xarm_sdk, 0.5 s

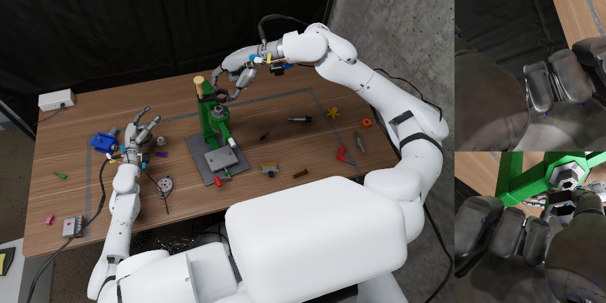R 497 -32 376, -14 31 -94, -91 -42 0, 38, tips -64 -139 233, -63 -190 234, -30 -144 134, -9 -147 131, 10 -154 122. L 653 193 167, 36 -93 11, 86 28 -44, 95, tips -74 115 223, -78 229 222, -30 153 127, -9 155 124, 10 161 115. Camera -82 119 993, 52 -14 -84, -27 -96 0
right.set_servo_cartesian([496.7, -31.6, 376.1, -179.9, 19.6, -65.1])
right.set_gripper_position(340)
right.move_thumb(-64.0, -139.4, 233.2)
right.move_index(-62.5, -190.4, 234.5)
right.move_middle(-29.8, -144.3, 134.0)
right.move_ring(-9.1, -147.0, 130.5)
right.move_little(10.1, -153.5, 122.3)
left.set_servo_cartesian([652.6, 193.4, 166.7, -76.2, 63.3, -146.6])
left.set_gripper_position(850)
left.move_thumb(-74.2, 114.6, 222.7)
left.move_index(-77.5, 229.5, 222.2)
left.move_middle(-29.9, 153.3, 127.2)
left.move_ring(-9.1, 155.0, 123.7)
left.move_little(10.2, 161.0, 115.4)

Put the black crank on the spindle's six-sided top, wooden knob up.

right.set_servo_cartesian([486.3, -15.5, 353.0, -179.8, 19.7, -63.6])
right.set_gripper_position(0)
